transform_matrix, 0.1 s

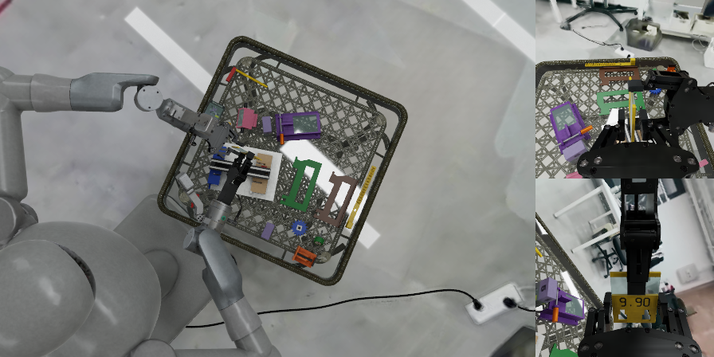R 498 -20 273, 94 34 0, 14 -40 90, 53. L 499 11 288, 30 -85 -42, -94 -33 -1, 17. Camera 414 -191 1491, 7 7 -99, 71 -70 0
right matrix: -0.308 0.141 0.941 0.498 0.851 -0.402 0.339 -0.020 0.426 0.905 0.004 0.273; gripper: 0.053
left matrix: 0.130 -0.944 0.304 0.499 -0.401 -0.330 -0.855 0.011 0.907 -0.011 -0.421 0.288; gripper: 0.017

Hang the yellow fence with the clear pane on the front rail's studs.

right matrix: -0.308 0.141 0.941 0.498 0.850 -0.402 0.339 -0.020 0.426 0.904 0.004 0.273; gripper: 0.012
left matrix: 0.131 -0.944 0.303 0.500 -0.402 -0.330 -0.854 0.005 0.906 -0.010 -0.423 0.284; gripper: 0.016
